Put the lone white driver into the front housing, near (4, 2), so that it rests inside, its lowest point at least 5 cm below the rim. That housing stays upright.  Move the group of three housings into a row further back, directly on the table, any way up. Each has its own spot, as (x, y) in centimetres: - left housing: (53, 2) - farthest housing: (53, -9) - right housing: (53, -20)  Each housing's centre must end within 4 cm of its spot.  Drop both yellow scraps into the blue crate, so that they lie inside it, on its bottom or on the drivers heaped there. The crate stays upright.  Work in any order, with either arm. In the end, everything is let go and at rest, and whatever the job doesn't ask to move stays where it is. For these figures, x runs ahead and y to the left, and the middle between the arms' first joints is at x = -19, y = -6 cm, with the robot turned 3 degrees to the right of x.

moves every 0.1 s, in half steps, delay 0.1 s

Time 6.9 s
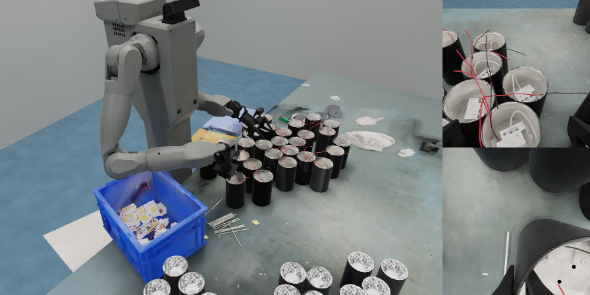C534 R505773582515594531586503450009e391724543 L557740626577537448444500417090e421725709

R508442497e504500499
R513458487e504502502
R511480491
R505492504
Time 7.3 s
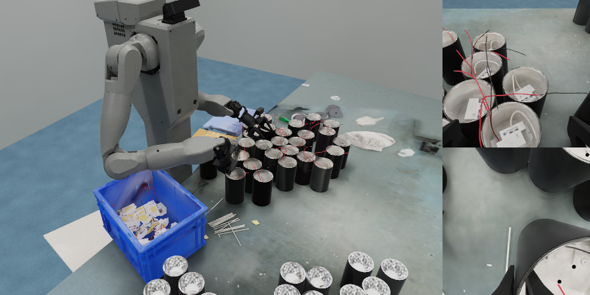C534 R506767580516594530586501449009e391724543 L557740626577537448444500417090e421725709

R502494506
R503492501
R505492497
R505494497
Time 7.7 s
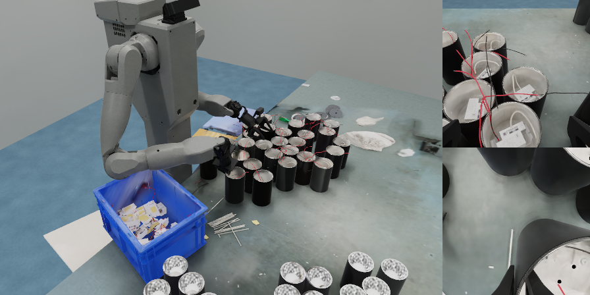C534 R506767581516594531587502450009e391724543 L557740626577537448444500417090e421725709

R503496498
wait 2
R509498492
R513500484
R528500467
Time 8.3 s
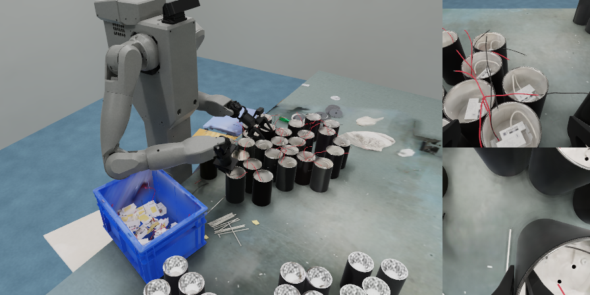C534 R507766580516594530586502449009e393724543 L557740626577537448444500417090e421725709

R538500453e530502502
R547498445e537502502
R550500445
R548502449
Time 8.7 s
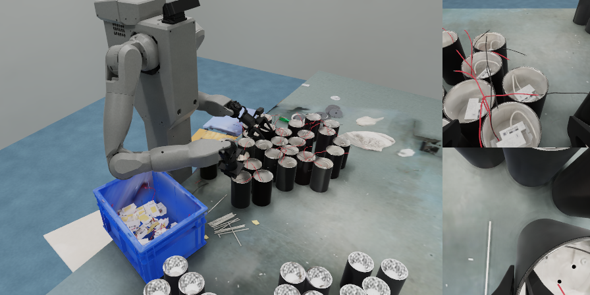C534 R515766570516594530586501449009e399724542 L557740626577537448444500417090e421725709

R548500446
R549498444
R549498444
R550498445
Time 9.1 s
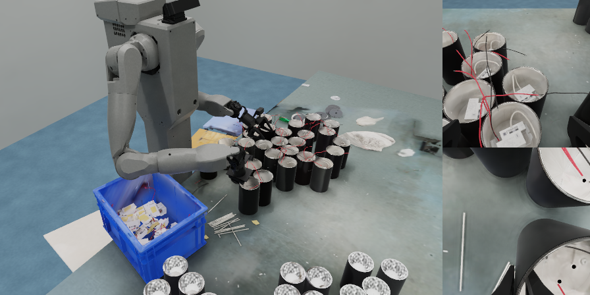C534 R524767560516594530586502449009e407722540 L557740626577537448444500417090e421725709

R550498445
R550496445e547478476
R549496444e546476475
R548496439
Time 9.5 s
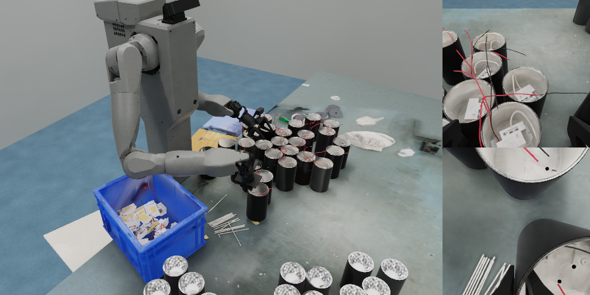C534 R533767551516594531586502450009e416719537 L557740626577537448444500417090e421725709

R549498436
R551498442
R551496447
R551494447
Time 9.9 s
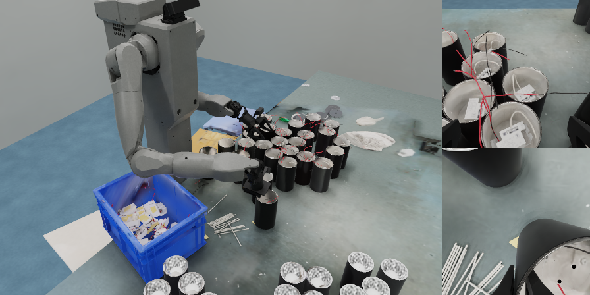C534 R541768539515594530586502450009e425715535 L557740626577537448444500417090e421725709

R552494444
R550500445e553470486
R543502452e547472488
R527500465
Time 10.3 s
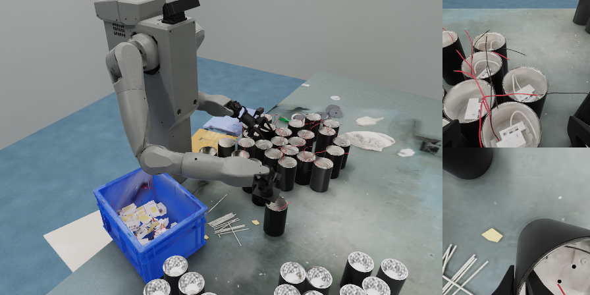C534 R550768529516594530586502450009e434711534 L557740626577537448444500417090e421725709

R521508474
R517518482
R516518484
R513514487
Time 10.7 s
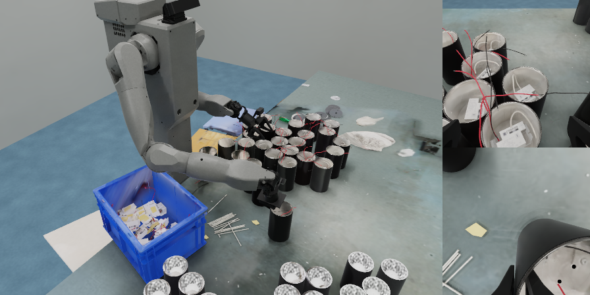C534 R553771525516594530586502449009e440709534 L557740626577537448444500417090e421725709

R511510491
R510510493
R506512494
R504514495
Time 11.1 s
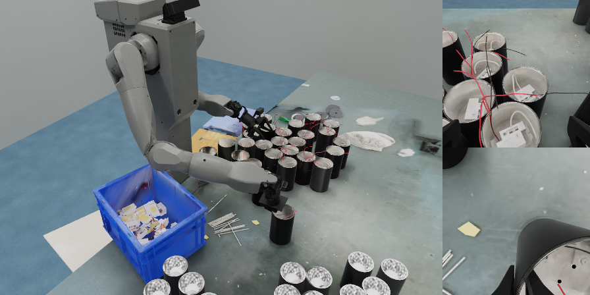C534 R555773523516594530586502449009e442708535 L557740626577537448444500417090e421725709

R502512496
R503510498
R502504499499500498527
R499504498500500500527
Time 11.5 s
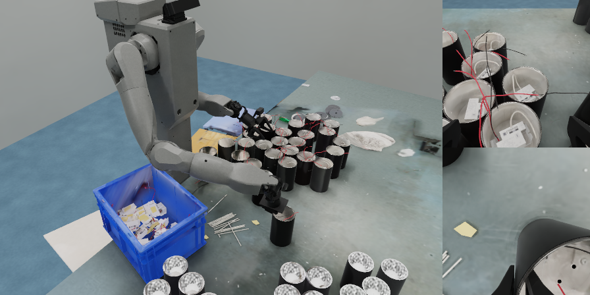C534 R556774523517594530586501449013e443708535 L557740626577537448444500417090e421725709

R494506499500500500523
R492510498501500502505
R490512499
R492510498
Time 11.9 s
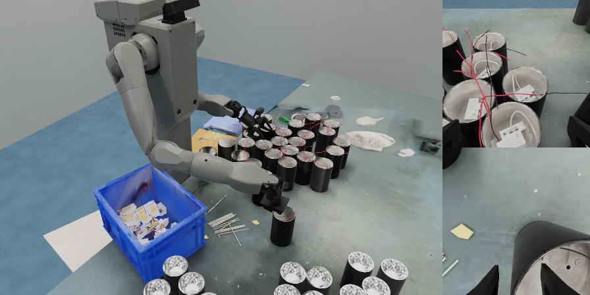C534 R557773523518594530586500449035e443708535 L557740626577537448444500417090e421725709

R494506499
R496506501
R498504501
R498504501
hold
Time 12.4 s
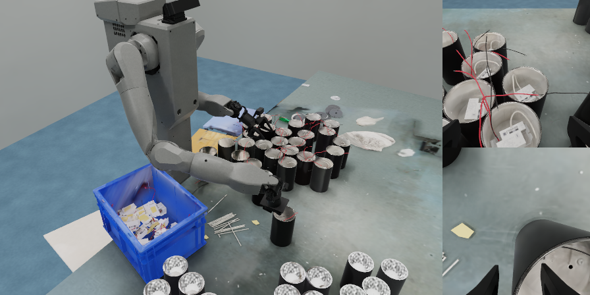C534 R556774523517594530586500449035e443708535 L557740626577537448444500417090e421725709

hold
hold
R497484495
R493470490
R492444484
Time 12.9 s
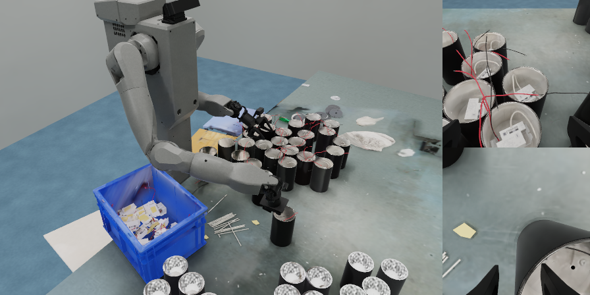C534 R555772524516594531587501451035e442708534 L557740626577537448444500417090e421725709

R488426474
R490434492497506499500
R494452513497508499500
R499476546499508498500
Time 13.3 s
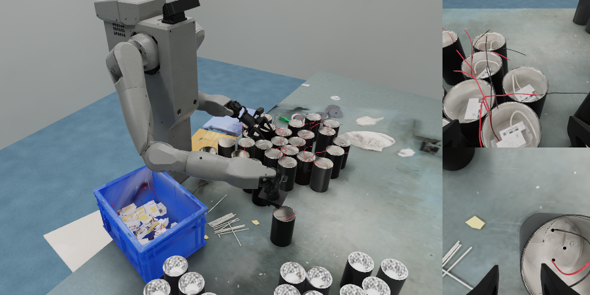C534 R554760522518594530585500447035e438707531 L557740626577537448444500417090e421725709

R498498569500508500500
R496510577501510502500
R500510579500510500500
R502502578500510500500e489518519
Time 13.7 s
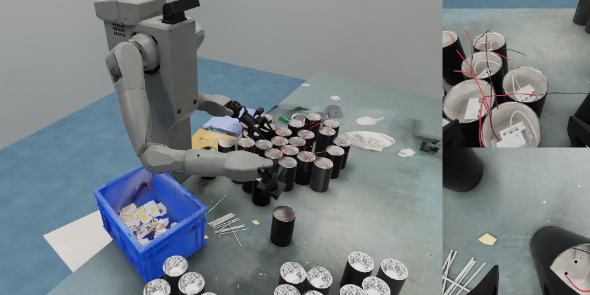C534 R553760535520594529581501441035e435711534 L557740626577537448444500417090e421725709

R504500579500510500500e492516520
R504498574500510500500
R504498572499510498500
R503498573499510498500
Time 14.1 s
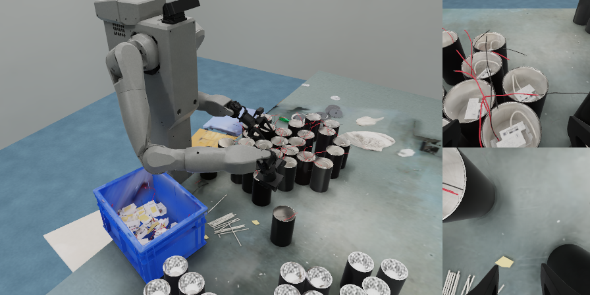C534 R554760548522594527577501436035e434714538 L557740626577537448444500417090e421725709

R502502568500508500500
R501502552
R502500539500506500500e501522538
R504498531499506498500e500522540
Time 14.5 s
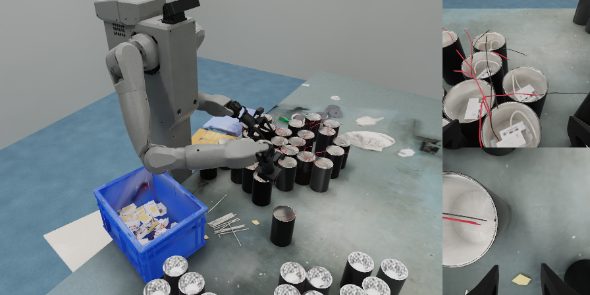C534 R553760558522594525574501433035e433718543 L557740626577537448444500417090e421725709

R503500537502506499500
R499502539
R501500523
R503498515499504498500e503514529
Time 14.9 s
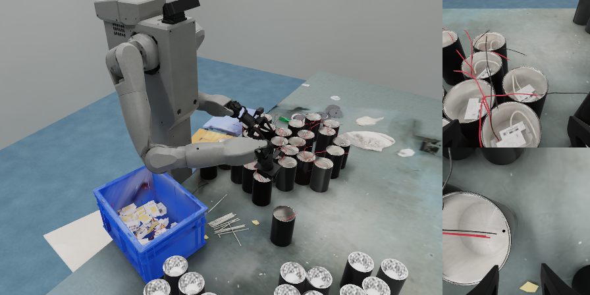C534 R553761564523594526572502431035e433720549 L557740626577537448444500417090e421725709

R503496515e503516537
R501500526
R498502530501500502500
R502498513
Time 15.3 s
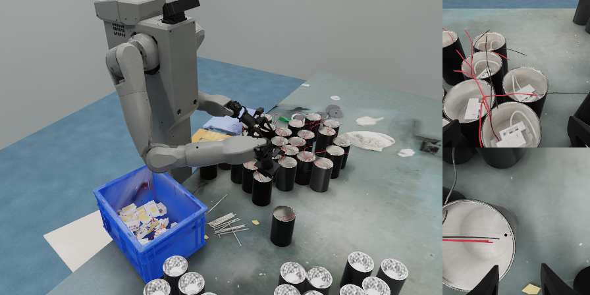C534 R554760567524594525571501430035e433722553 L557740626577537448444500417090e421725709

R504496502e504504514
R503496498e503504512
R502498503
R502500506
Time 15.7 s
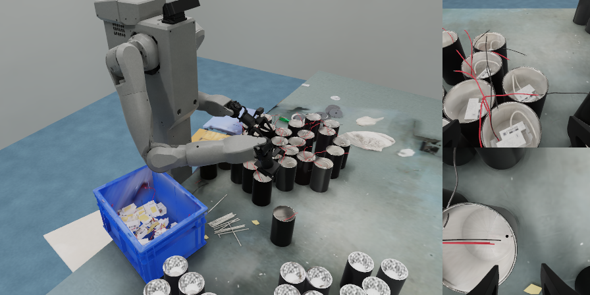C534 R554760566524594524570500429035e433723554 L557740626577537448444500417090e421725709

R501500504
hold
hold
hold
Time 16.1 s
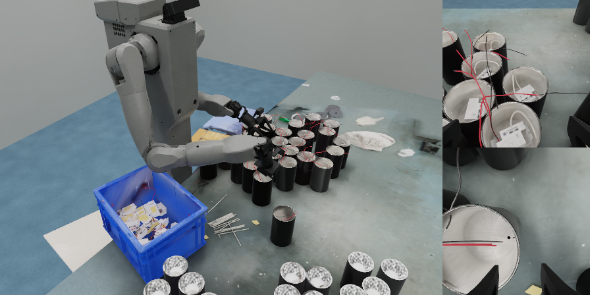C534 R554760567524594524570501429035e434723555 L557740626577537448444500417090e421725709

R502508503
R504518507
R508536512
R509552513e507516550
R507558514e507518558
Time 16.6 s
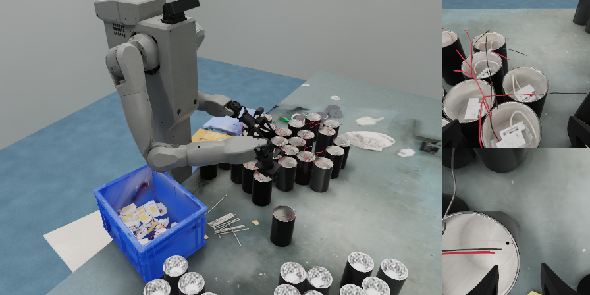C534 R556765568525594524571499429035e434724558 L557740626577537448444500417090e421725709

R507558524
R505544526
R505530511
R503514501500500500464
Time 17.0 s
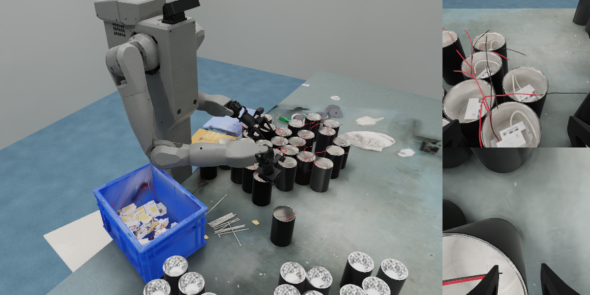C534 R556774572524594524571501429035e435726566 L557740626577537448444500417090e421725709

R502502496500502500464e503502515
R502498496500502500478e503502512
R501500502500500500492
R502500506503498501492
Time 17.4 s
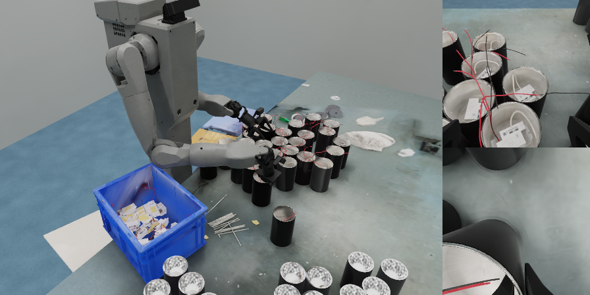C534 R557775570524594523570500428009e436726567 L557740626577537448444500417090e421725709

R501500504503498501492
R499482503
R498464501
R502452499
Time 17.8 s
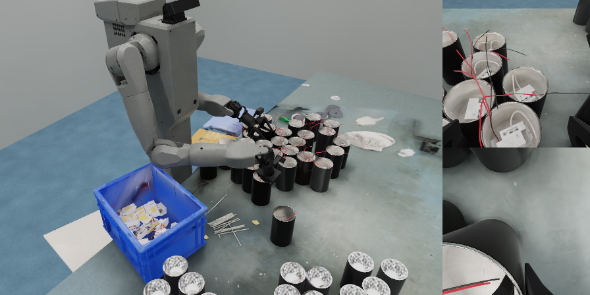C534 R556773573523594525571502430009e436726567 L557740626577537448444500417090e421725709

R507442493e507498500
R509458492e506498506
R508478494
R504494502
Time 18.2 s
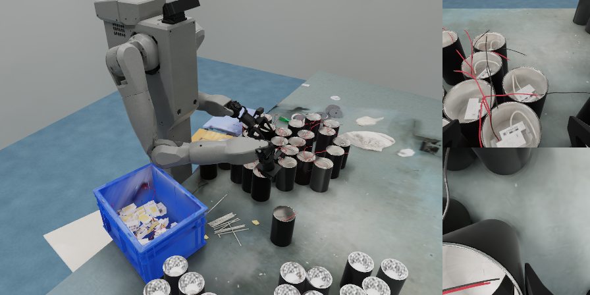C534 R557767571523594524571501429009e436726567 L557740626577537448444500417090e421725709

R501494502
R504492499
R506492498
R505492497
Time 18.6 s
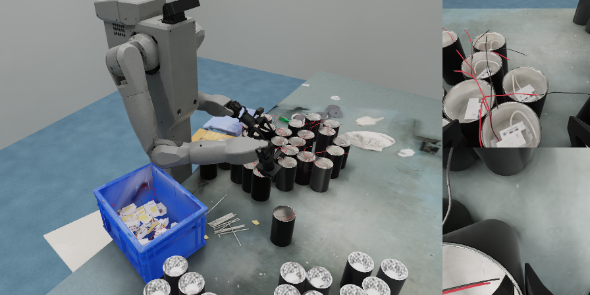C534 R556767572523594525571501429009e436726567 L557740626577537448444500417090e421725709

R503494498
R503494498
R503496498
hold
hold
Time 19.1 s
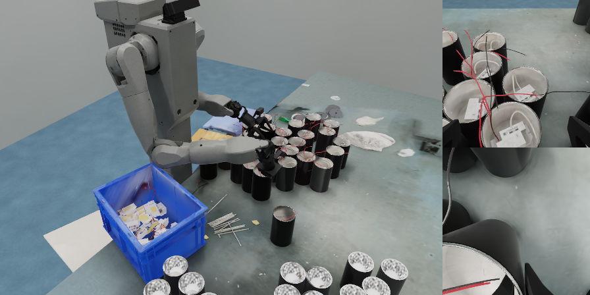C534 R557766571523594525571501429009e437726567 L557740626577537448444500417090e421725709

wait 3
R504500492500502500492
R511500483500504500492
R526500463500508500492
R538500448499512498492
R545496441499512498492e543482507
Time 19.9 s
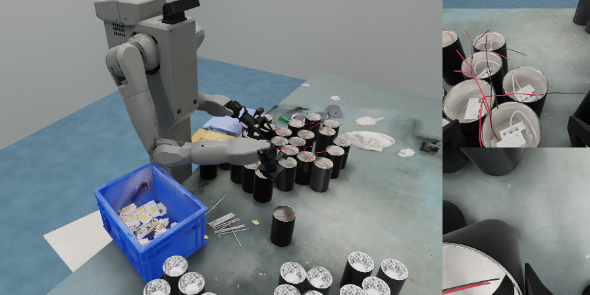C534 R560767566524594524567501426009e440724567 L557740626577537448444500417090e421725709

R545496441500512500492e548480507
R545498448500510500492
R546498450500510500492
R544498447500512500492
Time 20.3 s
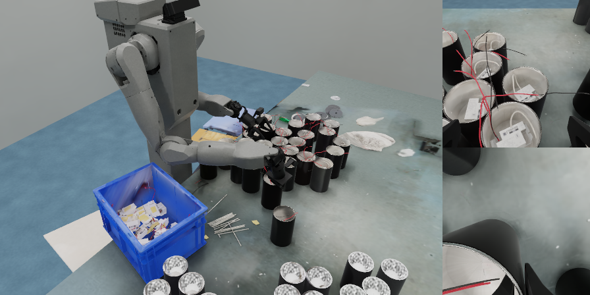C534 R569767554526594521561501421009e449720567 L557740626577537448444500417090e421725709

R546496439500512500492
R544496440500512500492
R546494443500512500492
R545498448499510498492
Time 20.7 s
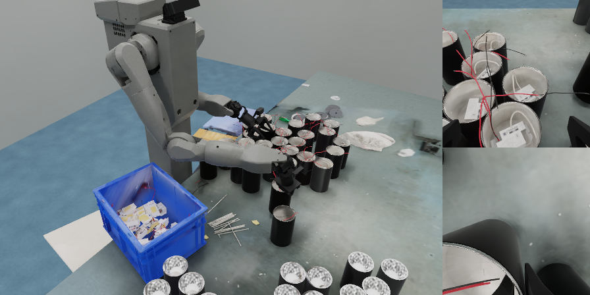C534 R577768542528594518553501415009e458713565 L557740626577537448444500417090e421725709

R541502456501506497492
R527502472
R520510480501502502492
R517516482
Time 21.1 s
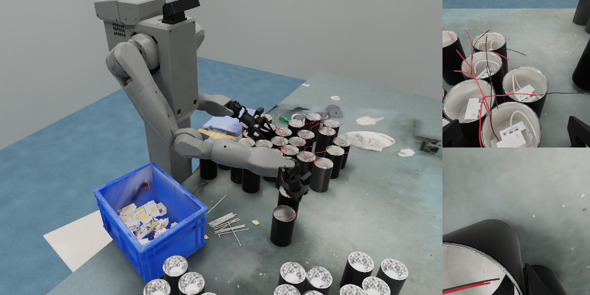C534 R582768535529594517550501413009e465707563 L557740626577537448444500417090e421725709

R517516482
R514510486
R512508489
R509508492e507488488
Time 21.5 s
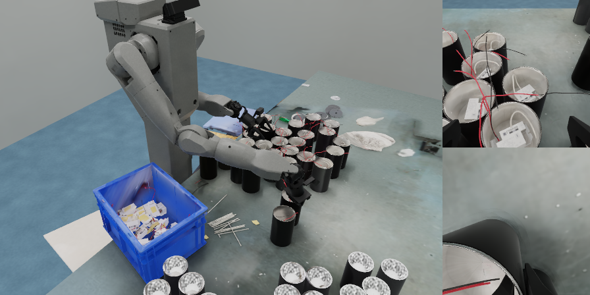C534 R585772532528594517550501413009e470703562 L557740626577537448444500417090e421725709

R507510496e504490488
R502512489
R500512486
R501510490
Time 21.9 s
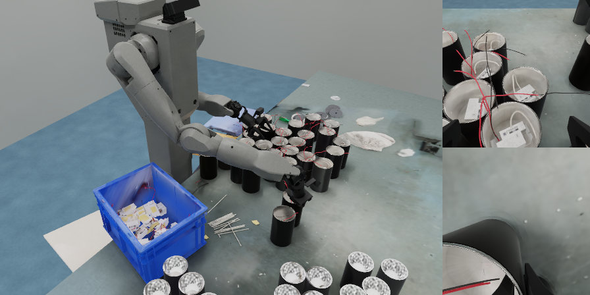C534 R586774532529594517550501413009e471701561 L557740626577537448444500417090e421725709

R499504496500500500528
R501502497499500498528
R499502498499500498523
R496506498500500500505
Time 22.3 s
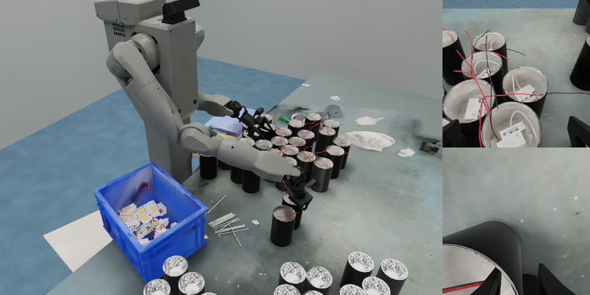C534 R587773531530594517550500413035e472700561 L557740626577537448444500417090e421725709

R492512498
R492512498
R493510497
R494508499
R494506499
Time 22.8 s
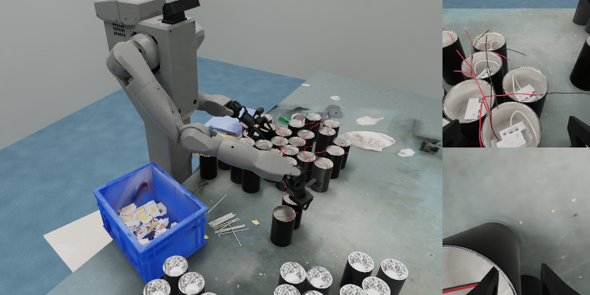C534 R587773531530594518550500413035e472700561 L557740626577537448444500417090e421725709

R497504499
hold
hold
hold
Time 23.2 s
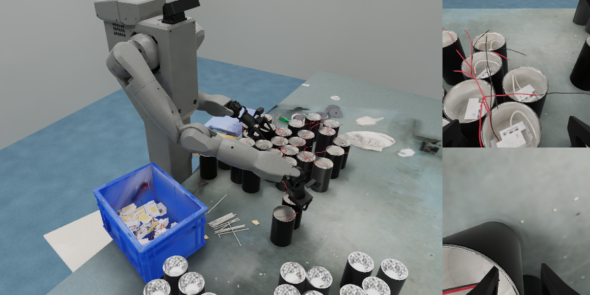C534 R586774532529594518550501413035e471701561 L557740626577537448444500417090e421725709

R498486497
R494472494
R482448488
R471434481
R459436482497500502520
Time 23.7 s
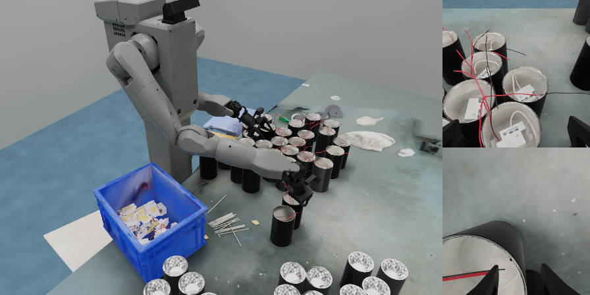C534 R584764532530594519551501414035e467704559 L557740626577537448444500417090e421725709

R451444484497498502520
R442462495497494502512
R436476502495492503500
R428494504494492506500
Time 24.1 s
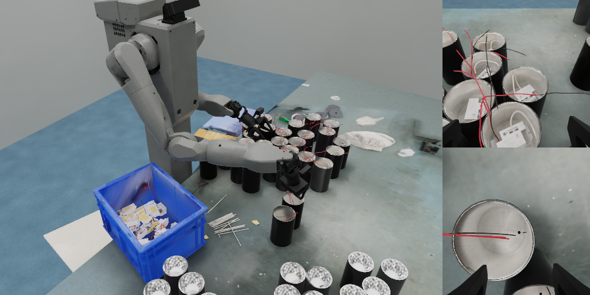C534 R575754531528594518555500416054e456710553 L557740626577537448444500417090e421725709

R428502507496494505500
R427506505496494505500
R427506505496492505500
R430510506496492505500
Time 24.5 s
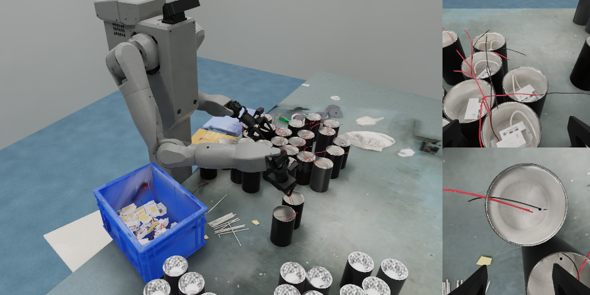C534 R562754534524595518559500420054e445715550 L557740626577537448444500417090e421725709

R431510505496492505500
R441526505496492505500
R450540504496492505500e457522504
R462556504496492505500e468520514
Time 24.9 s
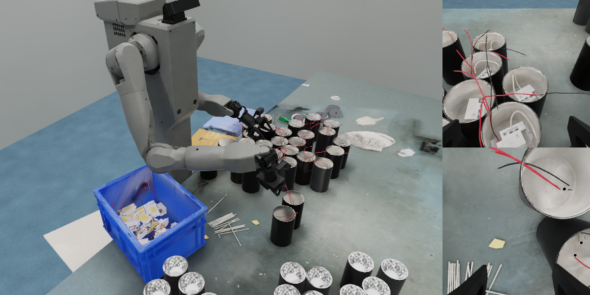C534 R551757535521596517564500423054e435719548 L557740626577537448444500417090e421725709

R467566508498490504500
R473568506498490504500
R472568504496492505500
R471568507497492507500
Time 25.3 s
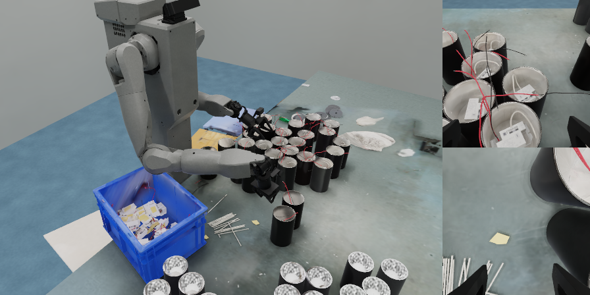C534 R546769536518597515569499427054e431722550 L557740626577537448444500417090e421725709

R471568507499492506500
R473566503498492504500
R476558504498492504500
R480544506498494504500
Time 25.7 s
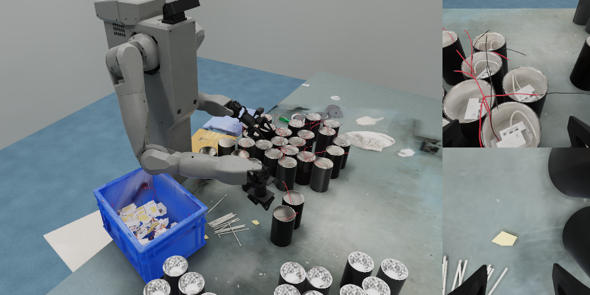C534 R542781537514598515573500431054e428724552 L557740626577537448444500417090e421725709

R485536503499496503500
R488530501499496503500
R489526502
R491522504499496503500
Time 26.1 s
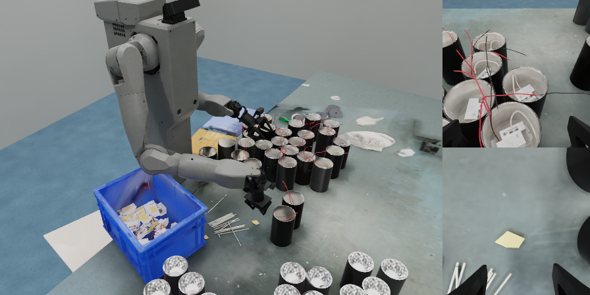C534 R540787537512598514574500433054e427724553 L557740626577537448444500417090e421725709

R491520504e494500494
R492518503
R492516498
R493514493498498501500
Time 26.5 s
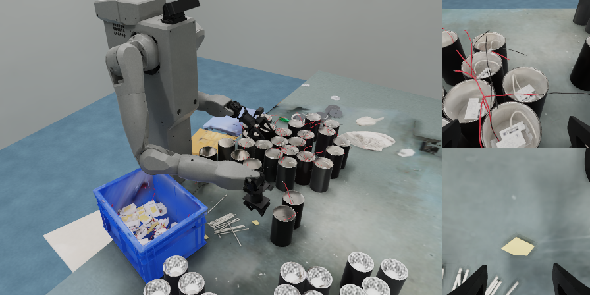C534 R539790539511598514576501435054e427724553 L557740626577537448444500417090e421725709

R494512494
R495508496
R496504498
hold
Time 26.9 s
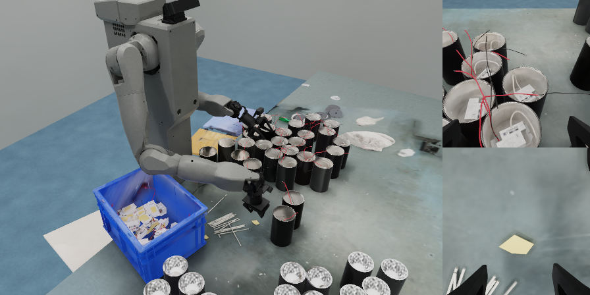C534 R538791538511598514576501435054e427724553 L557740626577537448444500417090e421725709

hold
hold
R496502498
hold
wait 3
